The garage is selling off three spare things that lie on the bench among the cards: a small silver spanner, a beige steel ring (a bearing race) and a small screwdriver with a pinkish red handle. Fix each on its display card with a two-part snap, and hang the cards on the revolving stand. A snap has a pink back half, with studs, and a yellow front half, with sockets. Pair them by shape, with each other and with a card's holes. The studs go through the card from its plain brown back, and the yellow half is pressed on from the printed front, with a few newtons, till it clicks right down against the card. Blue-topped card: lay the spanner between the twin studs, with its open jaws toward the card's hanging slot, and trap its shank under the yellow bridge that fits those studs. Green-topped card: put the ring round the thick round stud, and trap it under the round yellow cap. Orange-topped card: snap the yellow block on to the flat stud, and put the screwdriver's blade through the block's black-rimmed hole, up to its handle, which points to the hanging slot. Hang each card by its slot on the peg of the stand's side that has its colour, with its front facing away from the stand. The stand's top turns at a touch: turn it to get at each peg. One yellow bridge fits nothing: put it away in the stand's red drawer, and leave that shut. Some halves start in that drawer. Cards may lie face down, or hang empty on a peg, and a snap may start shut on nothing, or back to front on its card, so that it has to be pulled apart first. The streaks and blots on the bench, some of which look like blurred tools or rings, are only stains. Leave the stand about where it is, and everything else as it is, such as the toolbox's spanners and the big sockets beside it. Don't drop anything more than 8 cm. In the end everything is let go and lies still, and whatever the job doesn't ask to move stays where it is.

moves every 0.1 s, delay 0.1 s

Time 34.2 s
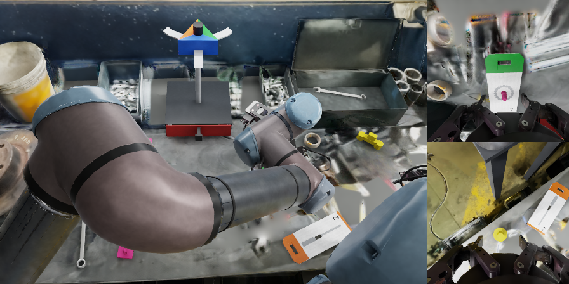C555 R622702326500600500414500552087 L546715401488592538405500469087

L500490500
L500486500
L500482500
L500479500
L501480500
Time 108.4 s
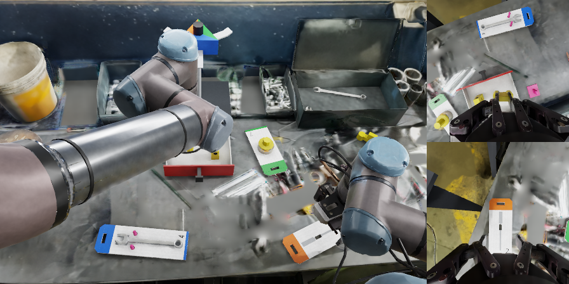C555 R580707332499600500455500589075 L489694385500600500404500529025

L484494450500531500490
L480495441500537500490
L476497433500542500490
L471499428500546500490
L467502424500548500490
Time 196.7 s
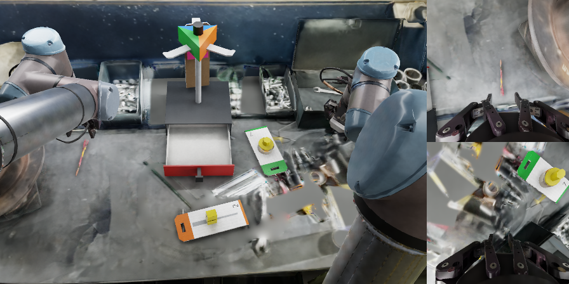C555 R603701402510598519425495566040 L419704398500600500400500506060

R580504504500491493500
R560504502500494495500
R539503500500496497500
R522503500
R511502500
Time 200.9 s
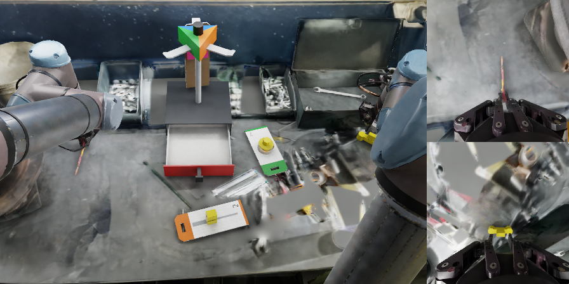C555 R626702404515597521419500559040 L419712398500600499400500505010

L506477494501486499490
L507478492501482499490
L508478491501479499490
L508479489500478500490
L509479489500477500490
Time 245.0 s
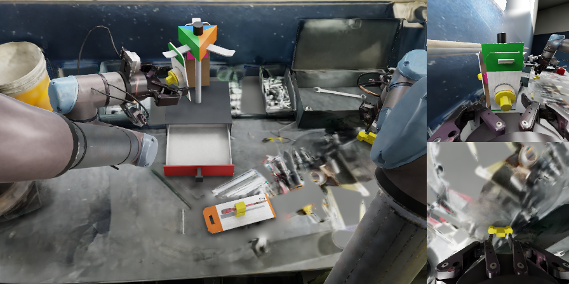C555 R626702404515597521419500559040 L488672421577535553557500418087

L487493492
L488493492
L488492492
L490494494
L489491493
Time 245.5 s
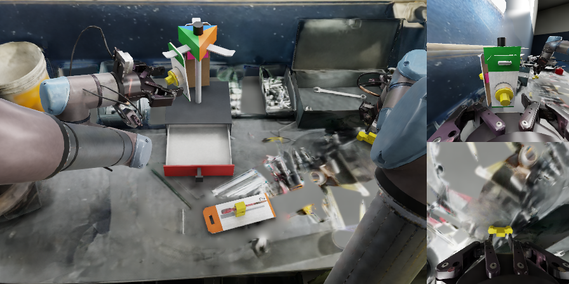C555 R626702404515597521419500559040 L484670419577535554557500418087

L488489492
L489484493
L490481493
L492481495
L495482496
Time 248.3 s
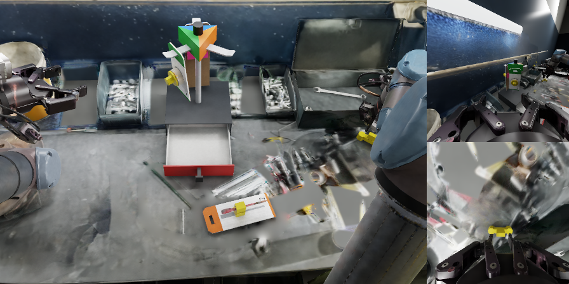C555 R626702404515597521419500559040 L432645392560535572577500436087

L496499496
L498500498
hold
hold
hold
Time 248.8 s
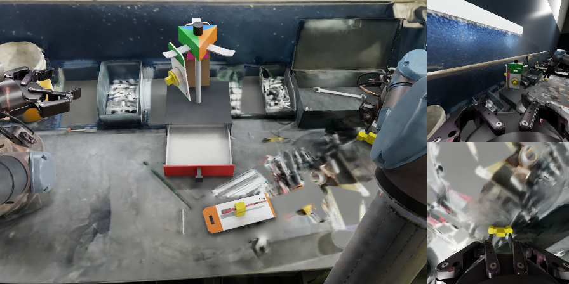C555 R626702404515597521419500559040 L430644390559535573578500437087

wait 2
R500502500
R500503500
R500508500
R500513500
R499516500
R499517499
R499515499
R499512499
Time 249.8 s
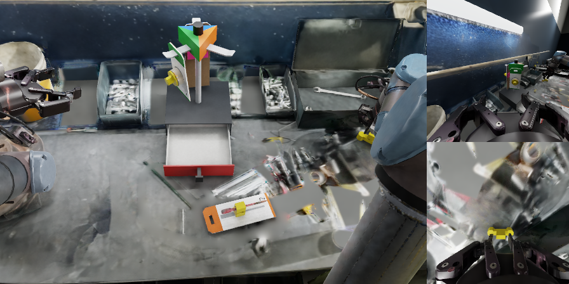C555 R626705404515597521419500559040 L430644390559535573578500437087

R499508500
R500505500
R500503500
R500502500
R500501500500500500460
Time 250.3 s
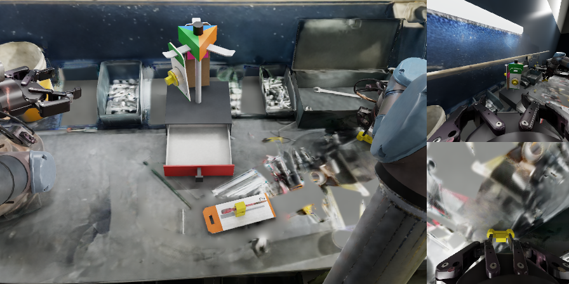C555 R626707404515597521419500559040 L430644390559535573577500437087

R500501500500500500460
R500501500500500500460
hold
R500501499500500500472
R499500499500500500475
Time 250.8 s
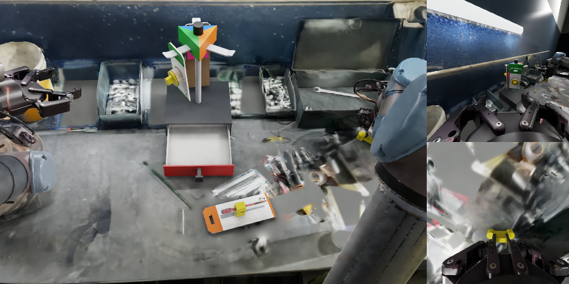C555 R626708404515597521419500559025 L430644390559535573577500437087

R499497499500500500476
R499493499500500500476
R499489495
R500485492
R500483488
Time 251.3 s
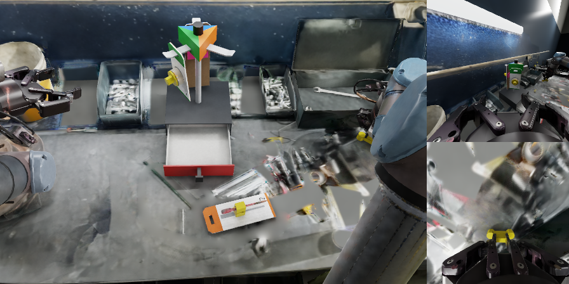C555 R626707403515597521419500559024 L430644390559535573577500437087

R501483484
R500487486
R500487485
R500487484
R500489487
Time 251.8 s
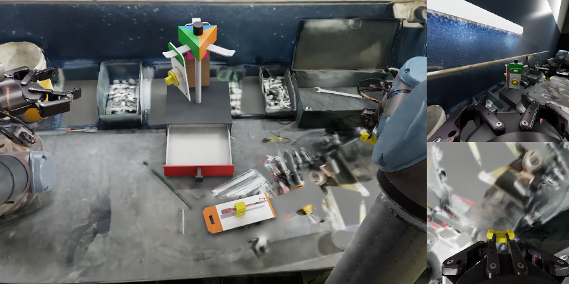C555 R626703399515597521419500559024 L430644390559535573577500437087

R500488486
R500488485
R500490487
R500489486
R500488484
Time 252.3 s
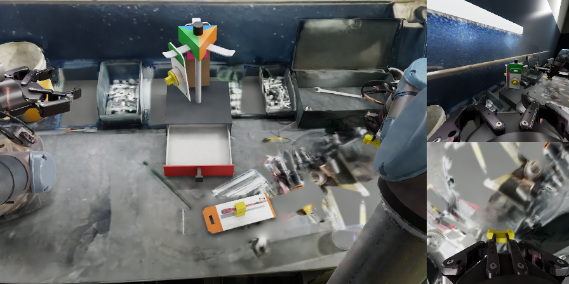C555 R626700395515597521419500559024 L430644390559535573577500437087

R501489487
R501488486
R501487485
R500489487
R500490488
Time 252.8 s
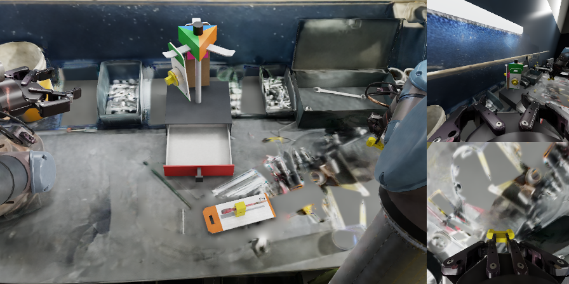C555 R626697391515597521419500559024 L430644390559535573577500437087

R500491489
R500493492
R500495495
R500496497
R500497499
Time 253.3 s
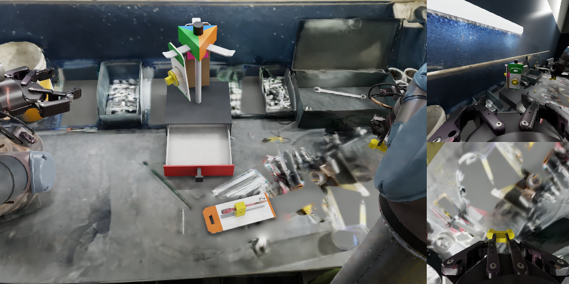C555 R626695388515597521419500559024 L430644390559535573577500437087

R500498499
R500498500
R500498500
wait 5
R495500503
R479500511499500501490
R453499522
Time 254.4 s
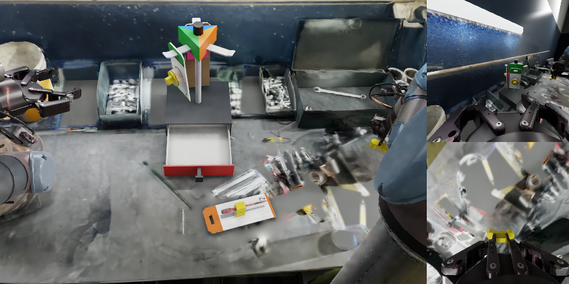C555 R626695387515597521419500559024 L430644390559535573577500437087

R421499534
R387499542498500502490
R403499535
R379498535
R357498530498500501490
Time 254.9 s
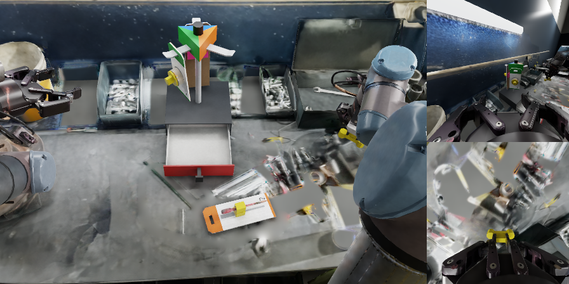C555 R603694396514597520419499559024 L430644390559535573577500437087

R381498522
R357498516
R393499509
R368498502
R400499499
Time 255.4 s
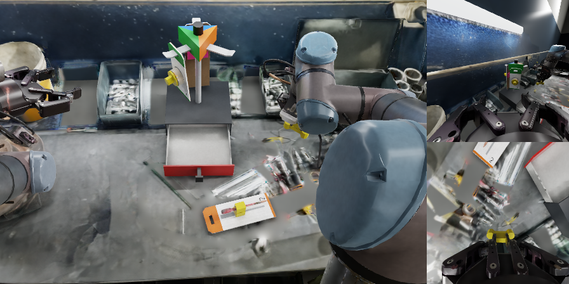C555 R565693402513597519419499559024 L430644390559535573577500437087

R375498490500501499490
R358497480
R383498481
R375498473501500498490
R381498467
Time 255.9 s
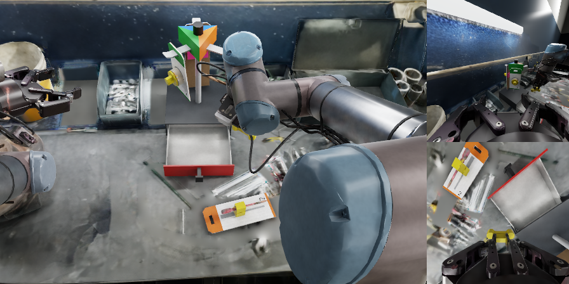C555 R528692398514597519420500560024 L430644390559535573577500437087

R389498465502499498490
R410499469
R439499477
R464500486
R481501492
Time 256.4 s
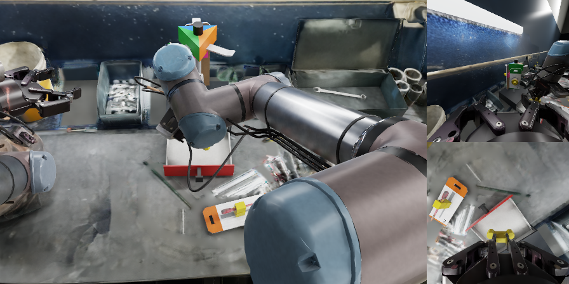C555 R499691388515597520419500559024 L430644390559535573577500437087

R491501496
R496501498
R498501499
hold
hold
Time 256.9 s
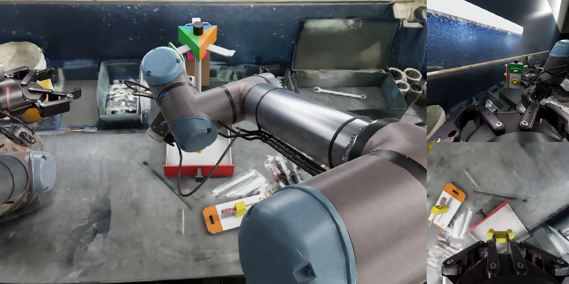C555 R496691386515597520419500559024 L430644390559535573577500437087

hold
R502500501
R502500501
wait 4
R499502500
R499504499
R499510499
R499515499
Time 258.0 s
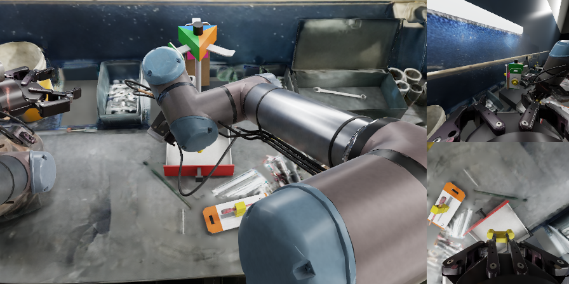C555 R496692387515597521419500559024 L430644390559535573577500437087

R499519499
R500522499
R500523499
R500524499
R499524499
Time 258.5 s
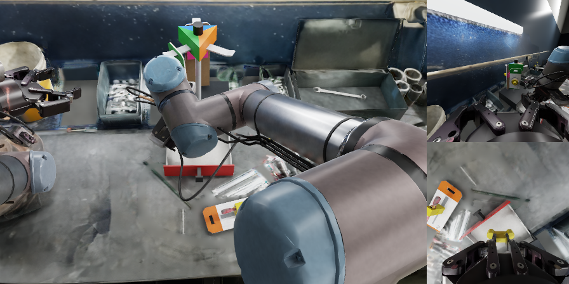C555 R496697387515597521419500559024 L430644390559535573577500437087

R499523500
R499521500
R499518500
R500514499
R500510499
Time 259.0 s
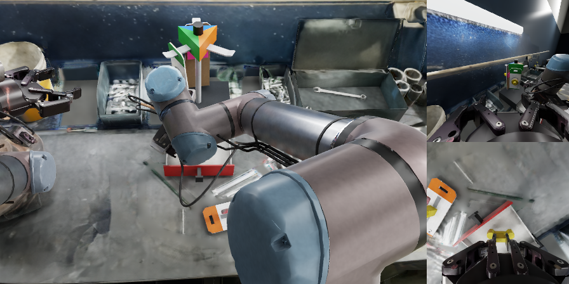C555 R496703387515597521419500559024 L430644390559535573577500437087

R500507499500500500516
R500504499500500500516
R499503499500500500516
R499502499500500500516
R499499499500500500515
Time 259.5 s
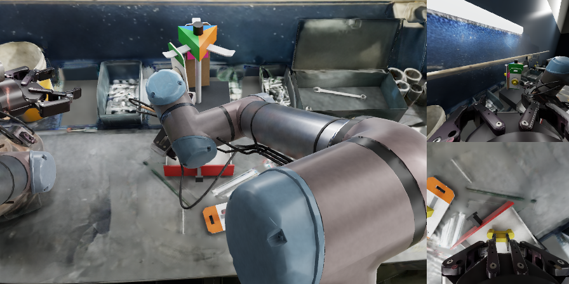C555 R496705387515597521419500559033 L430644390559535573577500437087

R499496499
R500490499
R500484500
R500478500
R499474501501499500500
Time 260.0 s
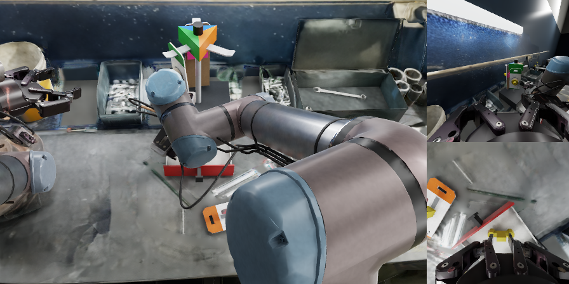C555 R496704386515597520419500559040 L430644390559535573577500437087

R499479501
R499478501502496500500
R499477501504492500500
R499481501504493500500
R500480501506488500500
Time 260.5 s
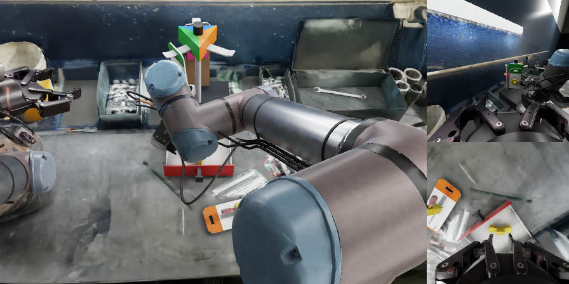C555 R496698387515596522418499557040 L430644390559535573577500437087

R500479501507485499500
R500483501506487499500
R500483501506486499500
R499485500506487499500
R499488500505490500500
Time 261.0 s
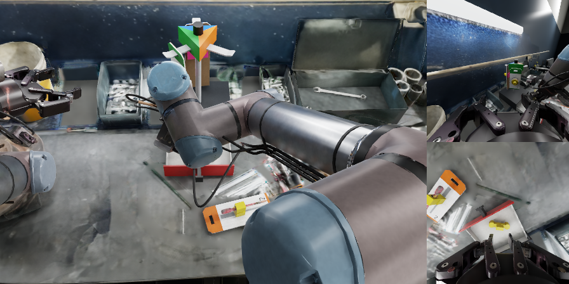C555 R496693387511595529411497545040 L430644390559535573577500437087

R499491500504493500500
R499494500502496500500
R500496500
R500497500
R500498500
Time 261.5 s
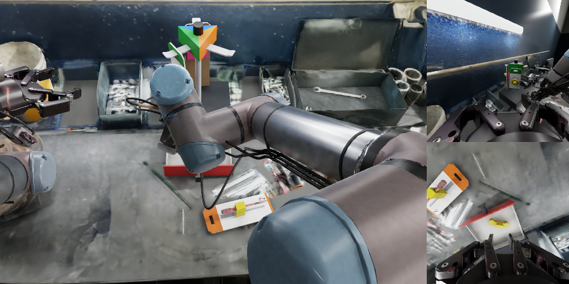C555 R496691387509594533408495539040 L430644390559535573577500437087

hold
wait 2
R500501498501499500500
R500505493503495499500
R501511484506489498500
R503516474509483497500
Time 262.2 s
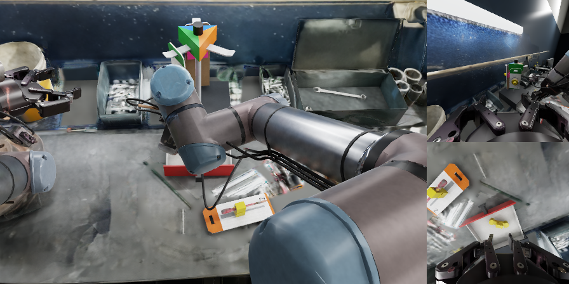C555 R496691386509593535407495537040 L430644390559535573577500437087

R505519463512478496500
R508519454514474495500
R511517448516473494500
R513513446516474493500
R513508449514477493500
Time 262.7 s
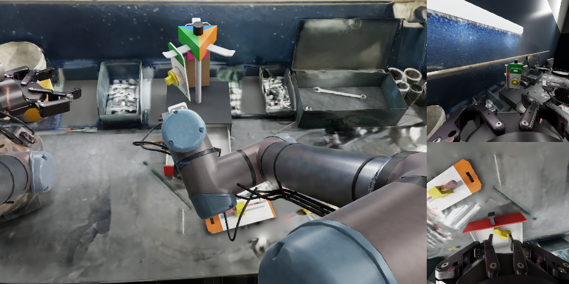C555 R498696376503588547401495515040 L430644390559535573577500437087

R511505459511482494500
R508502472507488496500
R505501483504493497500
R502501491502497499500
R501501496
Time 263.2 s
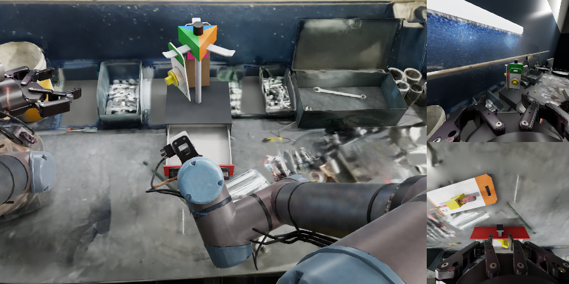C555 R501697365498583556400500497040 L430644390559535573577500437087

R500501498
hold
hold
hold
hold
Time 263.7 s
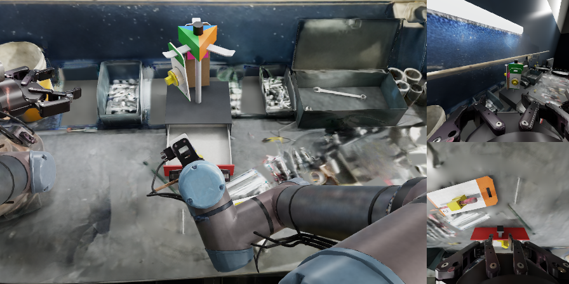C555 R501698364498582557400500496040 L430644390559535573577500437087

hold
R500502501
R500505502
R500510505
R500514507
R500517510
R500519511
R500519511
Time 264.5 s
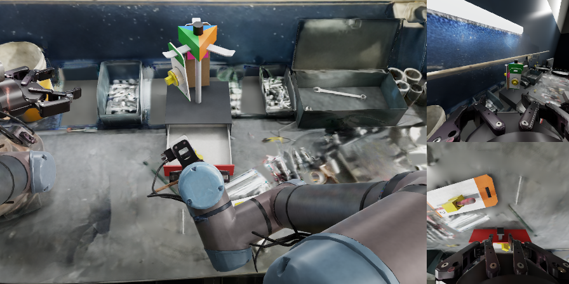C555 R501701365498582557400500497040 L430644390559535573578500437087

R500518512
R500514512
R500510513
R500506514
R500503514
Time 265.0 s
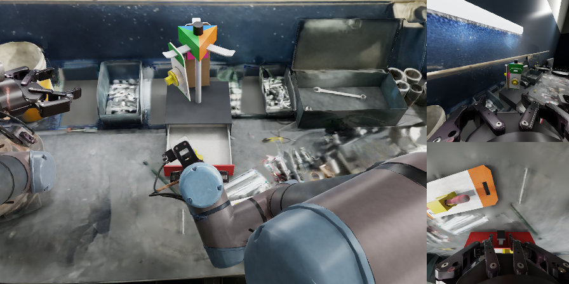C555 R501706368498582557400500497040 L430644390559535573578500437087

R500501517
R500500520
R500499522
R500499524
R500499519
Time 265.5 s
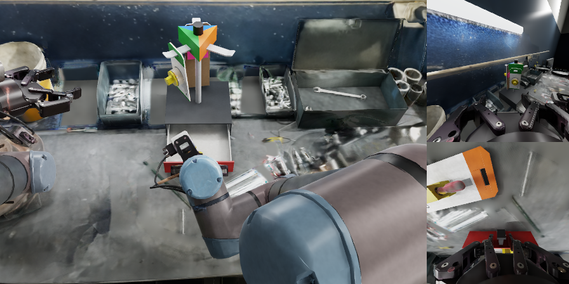C555 R501706373498582557400500497040 L430644390559535573578500437087

R500499520
R500500520
R500500516
R500500518
R500500519
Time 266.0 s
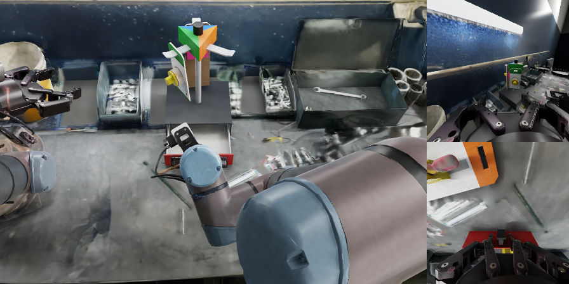C555 R501706379498582557400500497040 L430644390559535573578500437087

R500499516
R500499518
R500499519
R500499516
R500499518
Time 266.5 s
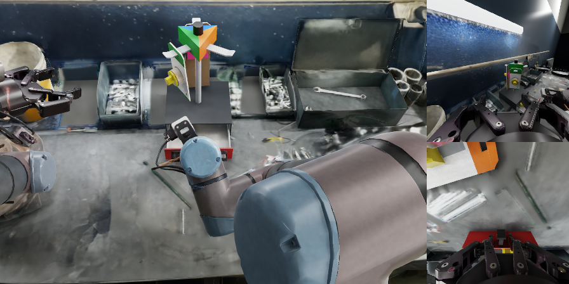C555 R501706384498582557400500497040 L430644390559535573578500437087

R500499519
R500500516
R500500518
R500500519
R500500515
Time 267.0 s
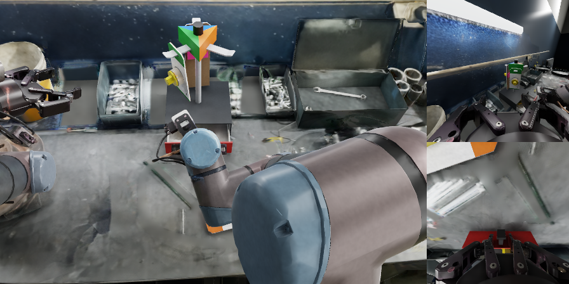C555 R500706389498582557400500497040 L430644390559535573578500437087

R500499517
R500499519
R500499516
R500499518
R500499519
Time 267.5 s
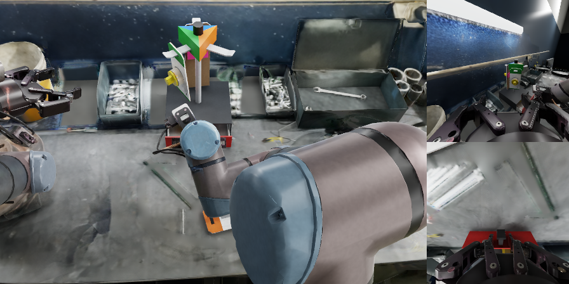C555 R500707394498582557400500497040 L430644390559535573578500437087

R500499516
R500499517
R500500519
R500500518
R500500516
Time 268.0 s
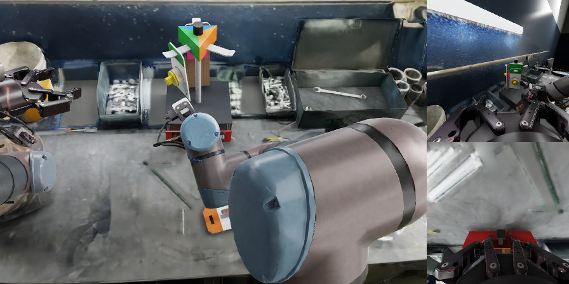C555 R500706399498582557400500497040 L430644390559535573578500437087

R500500513
R500499511
R500499508
R500499507
R500499505
